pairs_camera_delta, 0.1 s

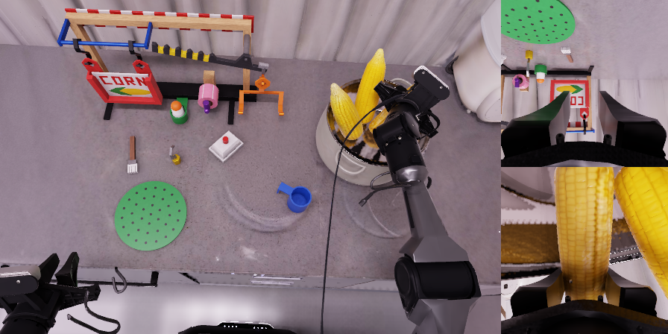R 375 -157 757, 49 -43 76, -73 -68 8, 44. L -334 169 573, -8 -52 85, -100 5 -6, 28. Camera 772, 2 -40 -91

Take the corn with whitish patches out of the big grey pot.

R: position x=-3 y=-17 z=-30 rotation rx=+3.0 ry=+0.0 rz=-1.4 grip=-44 | L: position x=+0 y=+0 z=+0 rotation rx=+0.0 ry=+0.0 rz=-0.1 grip=+1
